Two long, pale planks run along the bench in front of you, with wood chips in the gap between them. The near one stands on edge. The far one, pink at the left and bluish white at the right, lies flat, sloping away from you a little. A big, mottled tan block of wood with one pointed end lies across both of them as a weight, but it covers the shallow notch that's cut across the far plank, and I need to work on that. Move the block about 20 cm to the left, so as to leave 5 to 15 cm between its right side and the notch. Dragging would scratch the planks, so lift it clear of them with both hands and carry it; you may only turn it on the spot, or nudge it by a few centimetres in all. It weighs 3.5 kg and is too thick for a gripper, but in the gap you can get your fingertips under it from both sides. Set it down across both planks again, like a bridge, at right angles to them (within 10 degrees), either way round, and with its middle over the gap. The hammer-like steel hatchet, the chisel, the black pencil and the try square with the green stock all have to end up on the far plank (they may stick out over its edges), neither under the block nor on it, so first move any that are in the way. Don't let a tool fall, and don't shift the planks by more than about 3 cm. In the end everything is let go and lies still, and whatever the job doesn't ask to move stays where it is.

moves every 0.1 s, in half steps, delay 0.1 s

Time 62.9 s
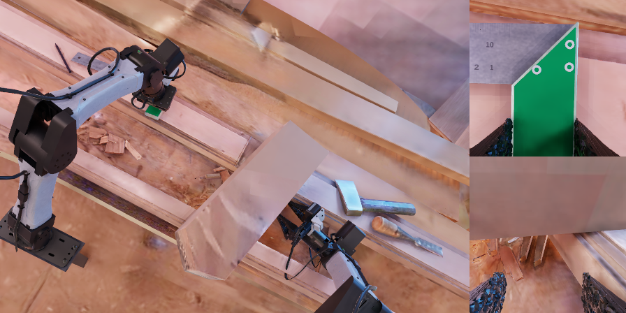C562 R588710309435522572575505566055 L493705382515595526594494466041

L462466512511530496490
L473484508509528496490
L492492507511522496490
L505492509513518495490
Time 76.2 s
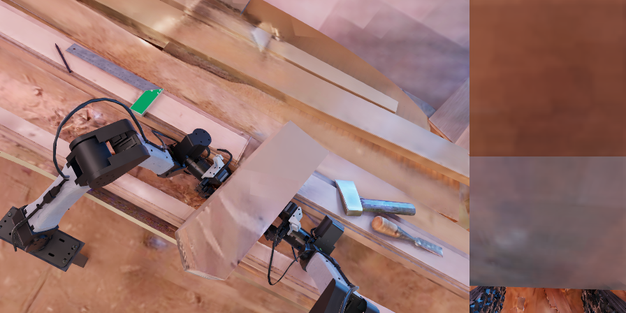C562 R571711307426522564566503575055 L553716314578513438438498422057

R487466501510492505500 L503452514508496486500
R487456501515488505500 L505446513509496484500
R485446501521486505500 L507438512510496481500
R485448501521486505500 L507440512510496481500
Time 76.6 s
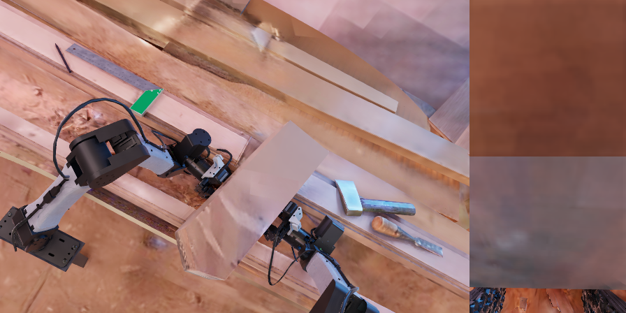C562 R571711307426522564566505575055 L553716314578512438438499422057

R486448503521486505500 L505442513511496483500
R486448503521486505500 L505444513509496484500
R485448501521486505500 L505444513509496484500
R486448503521486505500 L505444513509496484500
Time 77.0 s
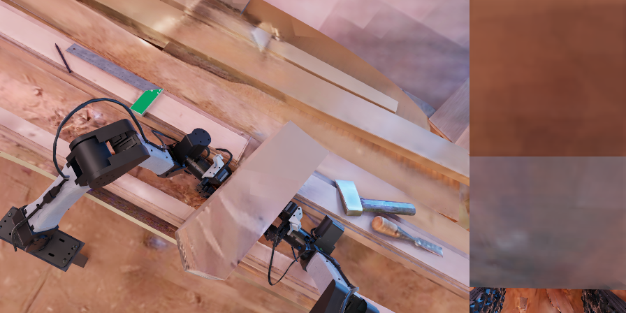C562 R571711307426522564566505575055 L553715314578512439438500421057

R486448503521486505500 L503446514510496486500
R486448503521486505500 L504446511508496486500
R486448503521486505500 L504448511508496486500
R486448503521486505500 L504446511508496486500
R485448501521486505500 L503446514508496486500
R488450502521486505500 L503448514508496486500
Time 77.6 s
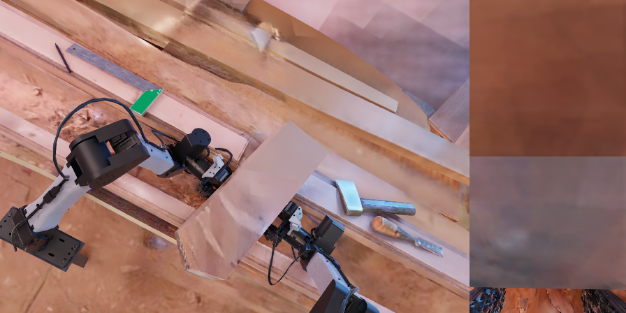C562 R571710307426522563566505575055 L553715314578512439438500421057

R488454502523488504500 L503446514508496486500
R487458501522488502500 L504448511508496486500
R487458501524488502500 L504448511508496486500
R487458501524488502500 L504446511508496486500
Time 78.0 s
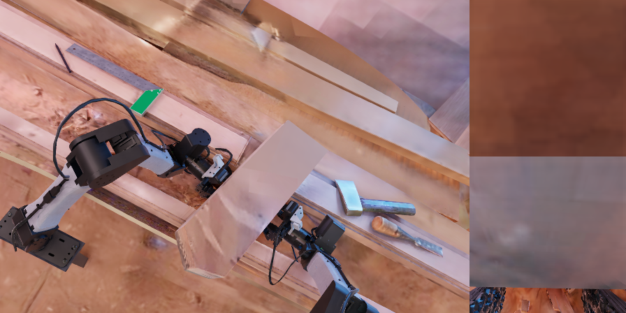C562 R571710307426521563566507575055 L553715314578512439438500421057

R488458502524488502500 L504446511508496486500
R487458501524488502500 L504448511508496486500
R487458501524488502500 L503448514508496486500
R487458501524488502500 L503446514508496486500
R488458502524488502500 L503448514508496486500
R487458501524488502500 L504446511508496486500
R487458501524488502500 L504446511508496486500
R487458501524488502500 L504448511508496486500
R487458501524488502500 L504446511508496486500
R488458502524488502500 L504446511508496486500
R487458494520488507500 L503446514508496486500
R489458487518488513500 L503446514508496486500
R487456483515488516500 L503448514508496486500
R487456483515488516500 L504446511508496486500
R487458483515488516500 L504446511508496486500
R489454489518488513500 L504448511508496486500
R490452495521488509500 L504446511508496486500
R491450499522488507500 L504446511508496486500
R493450498522488507500 L503448514508496486500
R493450498522488507500 L503446514508496486500
R493450498522488507500 L503448514508496486500
R493450498522488507500 L504448511508496486500
R493450498522488507500 L504446511508496486500
R493450498522488507500 L504446511508496486500
R493450498522488507500 L504448511508496486500
R493450498522488507500 L503448514508496486500
R493452498522488507500 L503446514508496486500
R493456498521488505500 L503448514508496486500
R491458499521488505500 L504448511508496486500
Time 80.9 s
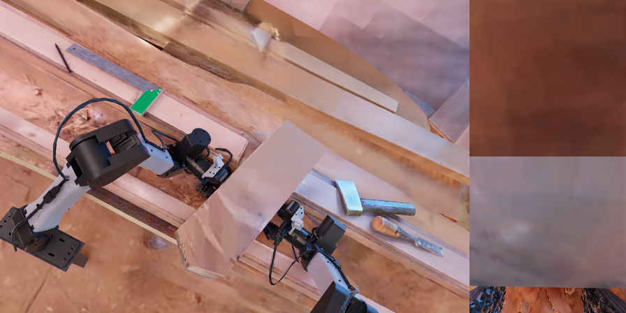C562 R571709307425520563566507575055 L553715314578512439438500421057

R491458499521488505500 L504446511508498486500
R493458498521488505500 L504446511508498486500
R493460498520488503500 L504446511510496486500
R493460498520488503500 L504446511510496486500
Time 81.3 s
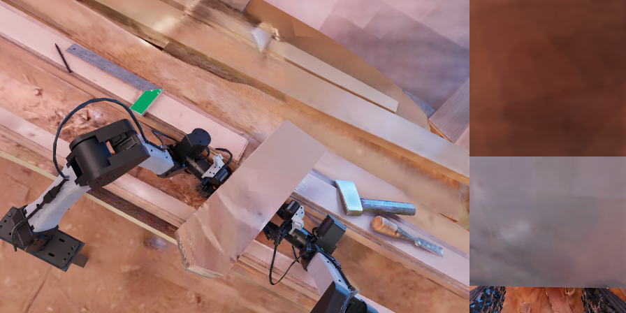C562 R571708307425520563566507575055 L553715314578512439438500421057

R493460498520488503500 L504446511510496486500
R493460498520488503500 L503446514510496486500
R493460498520488503500 L503446514510496486500
R493460498520488503500 L504448511510498486500
R493460498520488503500 L505448509510498486500
R493460498520488503500 L505448509510498486500
R493460498520488503500 L505448509510498486500
R490460497519488504500 L505448509510498486500
R490462497519488504500 L505448509510498486500
R490464497519488504500 L505448509509498484500
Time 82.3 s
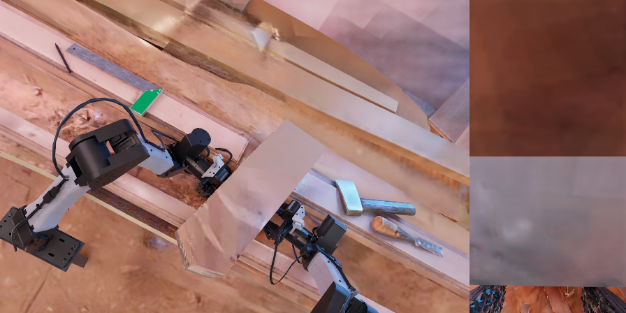C562 R571708307425520563566507575055 L553715314578512439438498421057

R490468497519488504500 L507448508511498483500
R488470496519488504500 L507450508511498483500
R487470494517488504500 L509450507511500483500
R490478495511492502500 L509450507511500483500
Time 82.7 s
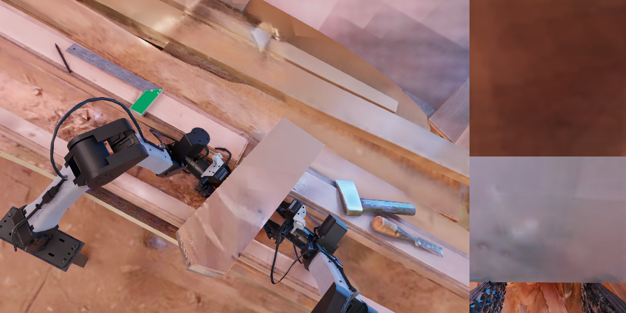C562 R571707307425520564566506575055 L553715315579512439439498421057

R492484495509494501500 L509450507510500481500
R492490497504496500500 L509450507511500483500
R495498498500498500500 L509450507510500481500
R495504498497498499500 L509450507510500481500
R497510499492500497500 L509450507512500481500
R497510499493500498500 L509448507512500481500
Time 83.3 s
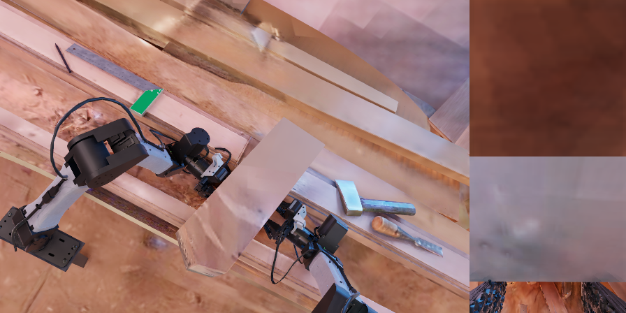C562 R571707307425520564566507575055 L553715315579512439439498421057

R497510499495502498500 L509450507512500481500
R497510497 L509450507512500481500
R497510497 L509450507510500481500
R495510498 L509450507510500481500
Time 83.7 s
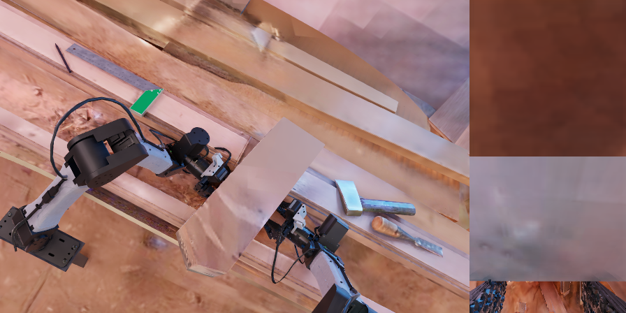C562 R572707308426522564566506575055 L552715315579512440439498420057

R494508496 L509450507512500481500
R494508496 L509450507512500481500
R494508496 L509450507512500481500
R494510496 L508450505510500481500
R494508496 L508450505512500481500
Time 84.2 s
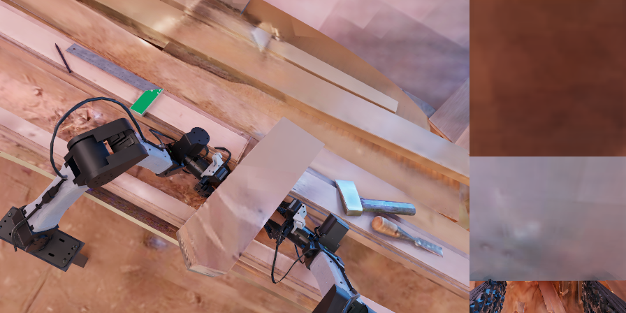C562 R572707308427522564567505574055 L552715315579512440440498420057

R494508496 L508450505510500481500
R494508496 L508450505510500481500
R494508496 L508450505510500481500
R494508496 L508450505512500481500
R494508496 L508450505510500481500
R494508496495500504500 L508452505511500483500
R494508496495498504500 L508452505511500483500
R494508496495498504500 L510452505510502481500
R494508496495498504500 L508452505511502483500
R494508496495500504500 L508452505511502483500
R494508496495500504500 L510452505511500483500
R492508495495498504500 L508452505511502483500
R492508495495498504500 L510452505511502483500
R492506495495498504500 L510452505511502483500
R492506495495498504500 L510452505511502483500
R492506495493498505500 L510452505511502483500
R492506495493498505500 L510452505511502483500
R492506495494498507500 L510452505511502483500
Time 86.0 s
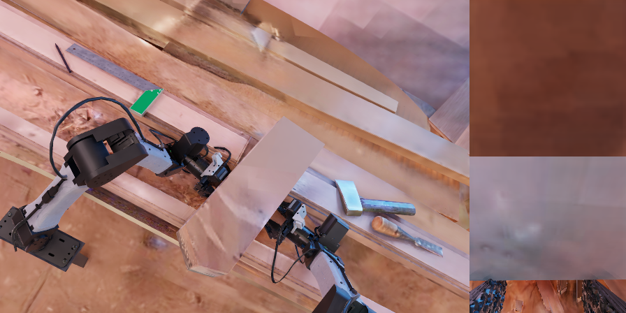C562 R572708308427523565567504574055 L552715316579513440440498420057

R492504495495498508500 L510454503509502484500
R489502493495498508500 L509458501509502484500
R489500493495498510500 L509458501509502484500
R489500493495496510500 L507464502508504486500
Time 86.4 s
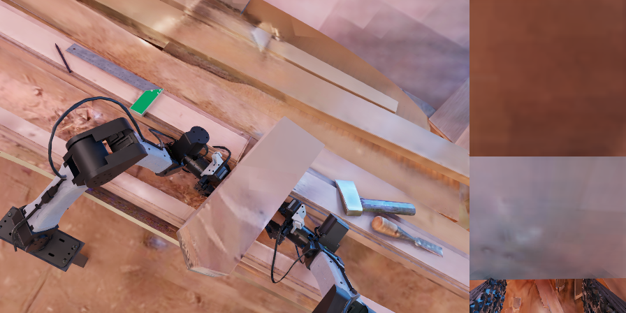C562 R573708308428524565567503574055 L552715316579512441440498420057

R489502493495496510500 L504470500506504487500
R489500493495496510500 L504476499507506489500
R489500493495496510500 L502482499505508492500
R489500493495496510500 L502482499505508492500
R489500493495496510500 L502482499505508492500
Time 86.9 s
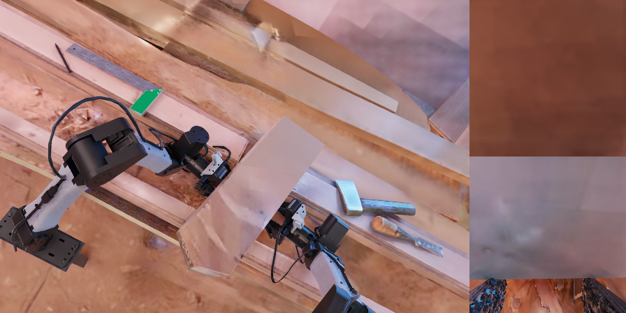C562 R573708308428524565567502574055 L552715316580513441440499420057

R488502492493496511500 L503480497503508492500
R489502493493498511500 L503480497503508492500
R489502493493498511500 L503480497503508490500
R489502493493496511500 L504478499503508490500
R488502492493496511500 L503478497503508490500
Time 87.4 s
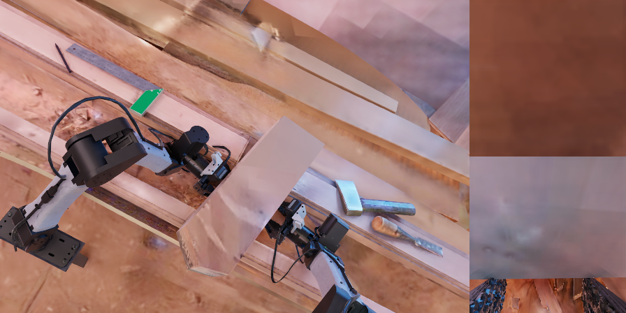C562 R573708308428524565567502574055 L552715316580513441440499420057

R488502492493496511500 L503480497503508490500
R481500488490492514500 L510472492507508491500
R471498485486488518500 L514466486510508492500
R461500481479484525500 L521462477514510492500
R448502477475478529500 L529460470518510491500
R448502475476478528500 L530456467521510488500
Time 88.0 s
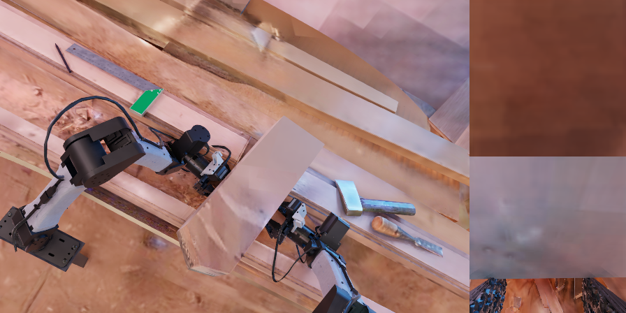C562 R573708308427526564567505574055 L552715316579516441440497420057

R445500474477478530500 L534452466522512485500
R444486476484478532500 L534440466524514478500
R444472476491478533500 L534426466524514472500
R443456479498478533500 L535414463523516470500
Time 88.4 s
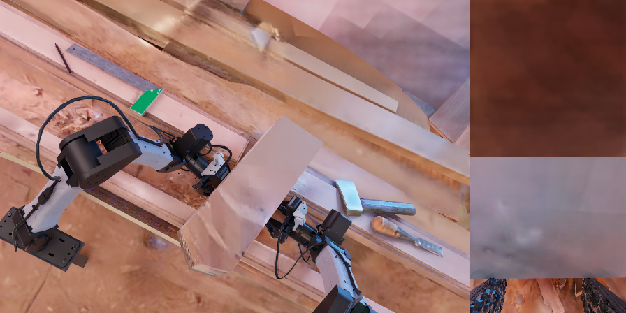C562 R573707308427529562566506575055 L552716316579521442441497419057

R443442479504478533500 L535402463523516466500
R443434479506478532500 L535396463523518466500
R443426479508476531500 L535390463523518464500
R444420481511476530500 L537388462524518461500
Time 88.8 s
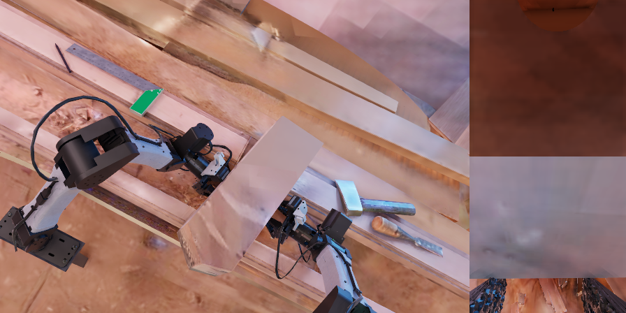C562 R573707307427531561566508575055 L551715316578523442442495419057

R444414483513476529500 L538384464524520461500
R444410483518476530500 L538380464525520459500
R444406483520476529500 L538376464527520458500
R439400485520474529500 L532376466525520459500
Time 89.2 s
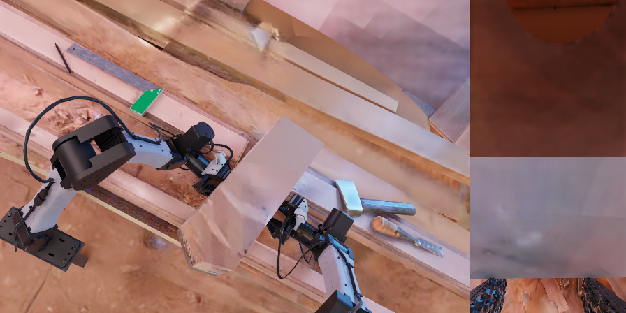C562 R573705307428532561566509574055 L551713316578524443442495419057

R434396489520472529500 L527376470525518459500
R426394496523468526500 L514386474522516462500
R420394503526466524500 L499398479521514464500
R408400507527464522500 L487404483521512464500
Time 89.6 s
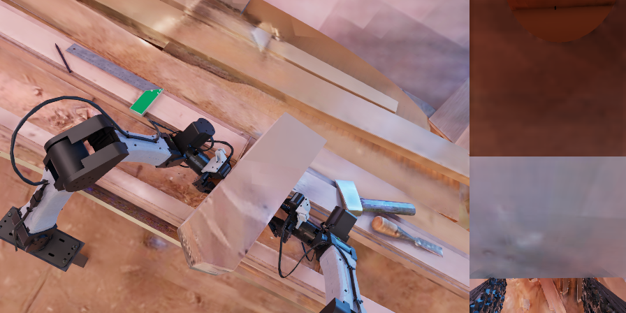C562 R572700308427532561566507575055 L550708318579525444443497418057

R401404510529462519500 L477412483521510464500
R394416514526460518500 L468428482519510465500
R391422518526460518500 L461444483517512466500
R388434527525460516500 L456454485515512466500
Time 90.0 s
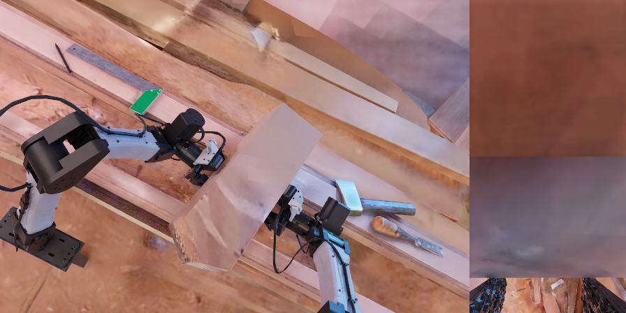C562 R564698312424533557562507578055 L543702321583524449448500415057

R387442534525460514500 L452456486514512465500
R382440538529458515500 L446456488515512466500
R381440543531458514500 L445458491515512466500
R380436550534458511500 L443460496516510468500
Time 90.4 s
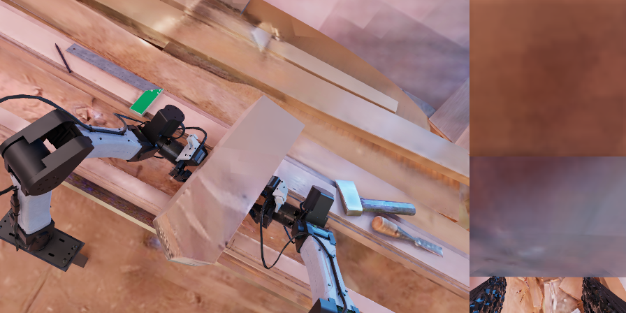C562 R553699316420533550556510582055 L531703324586522454453499412057

R379430554538460509500 L443462496518510468500
R377426555541460508500 L441462497518510468500
R376424556543460507500 L442464494518510470500
R375422554545462506500 L441468490515512471500
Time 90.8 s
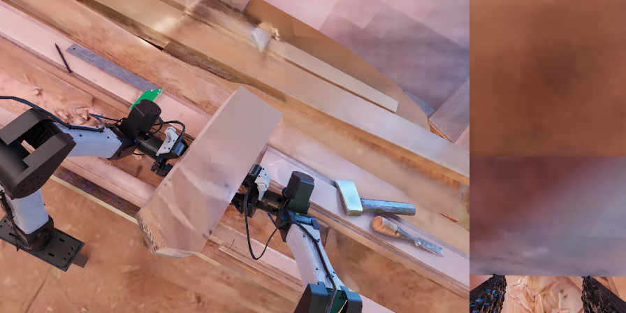C562 R541699321416533543549513586055 L519703329590520462462498408057

R377422553548462508500 L442472488512514474500
R378422550548464508500 L444476483510516475500
R379422548550464507500 L447478477509518478500
R382420545550466507500 L451480472504520477500
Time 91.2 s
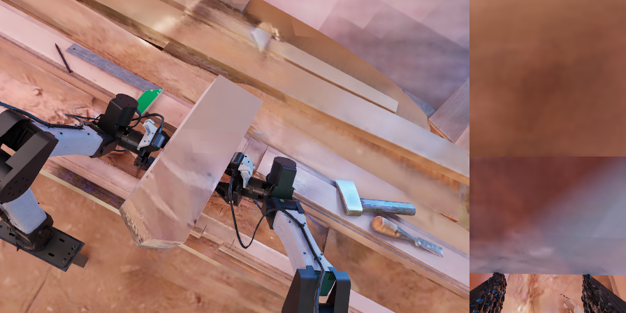C562 R530699327413533536542514590055 L509702334594518471470499405057

R385420541550468509500 L455482466502522478500
R391422535550470509500 L462482461500524477500
R396420531550470509500 L467482457500526477500
R406424527550472509500 L476490453498528477500
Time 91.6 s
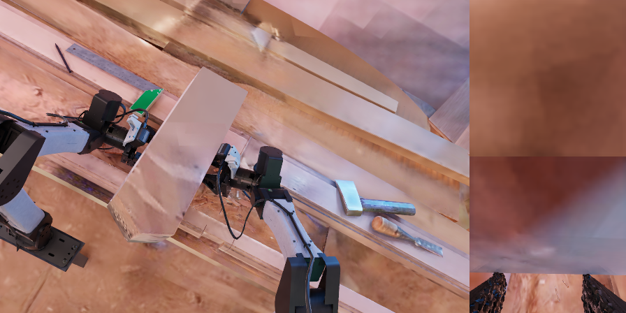C562 R523700330411533532538514591055 L501703337595517475475499403057

R411428525550472509500 L483496451496528478500
R422444514547474510500 L494508449492530479500
R428460508545474511500 L499518447488530481500
R431472505543474512500 L505526451487530483500
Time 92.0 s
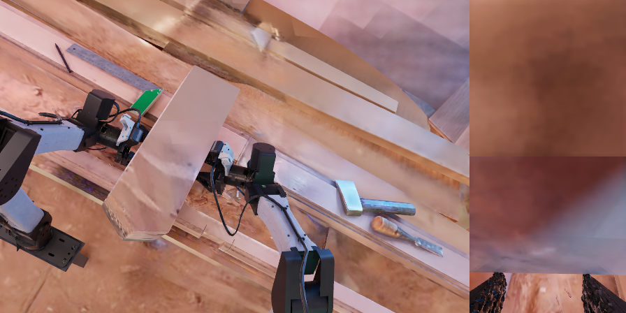C562 R520701332411533530536514592055 L498705338595519477477500403057

R434482501544474513500 L508532454488530485500
R435486499544474515500 L512532457488530485500
R437482498547474516500 L515526460490528485500
R438474500551474515500 L517516461490528480500
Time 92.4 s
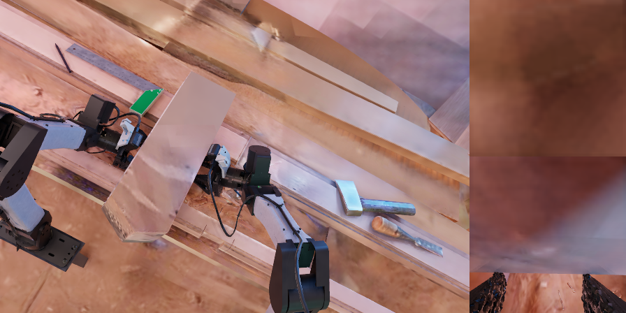C562 R519708331410533529535516592055 L497712338594524477477499403057

R438472500549474516500 L517518459487528482500
R438476495544474515500 L518520457484528480500
R440482495540474515500 L518522452482528481500
R441488490533476513500 L517522449477526485500
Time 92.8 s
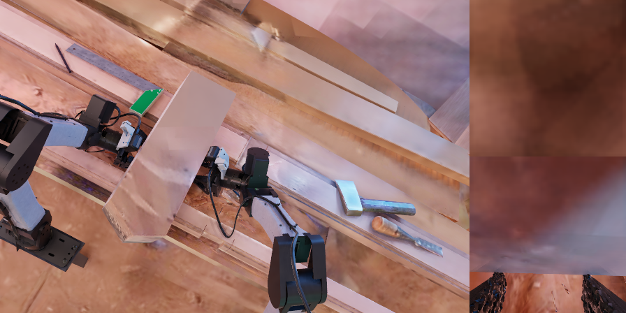C562 R519710333409530529534512593055 L497714339594525478476505403057

R442494488527478509500 L518522446477524490500
R443502485522480507500 L518522446474522493500
R445510484517482504500 L516526447473520495500
R459520488511486502500 L513532448474516499500
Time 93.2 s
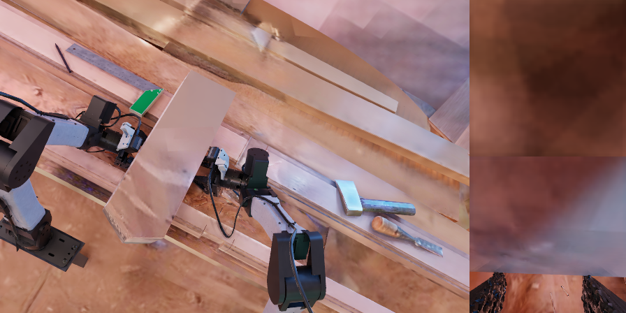C562 R519710333408528528532511594055 L497715339594525478476507403057

R471532492506492500500 L507536450473514502500
R485540493503496497500 L502540450470512505500
R494546496500498496500 L498542449468512506500
R501552497498500494500 L495540448465510505500
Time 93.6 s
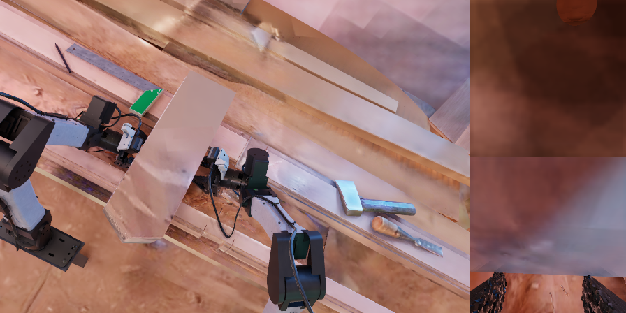C562 R519710333408528528532511594055 L497716340594527480477509403057

R503556497495502493500 L495538446465510505500
R509556501495504493500 L491538448465510505500
R514558503495506493500 L489538449463510503500
R517560504495506491500 L489536449463510503500
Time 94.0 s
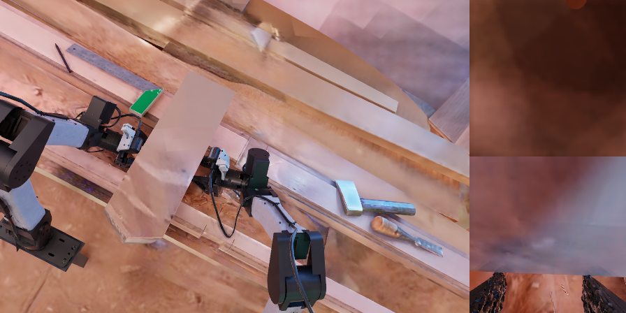C562 R520710332408527528531511594055 L496717340594529480477509403057

R520562507494508489500 L489532449462510502500
R525564510494512489500 L487532449461510500500
R528568513495514487500 L487532447460510500500
R527570515494514485500 L487532449461510500500
